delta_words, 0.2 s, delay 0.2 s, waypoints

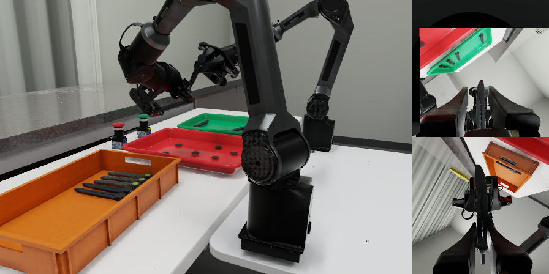R -14 50 895, -68 20 -70, 67 55 -50, 12. L -64 106 879, 35 37 86, -65 -56 51, 31. Camera 293, 0 27 96, 100 0 0

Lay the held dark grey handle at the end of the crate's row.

R right 1 up 2 tipaway 0 close 12 L right 16 up 27 away 2 tipaway 5 cw 3 tipright 5 open 1
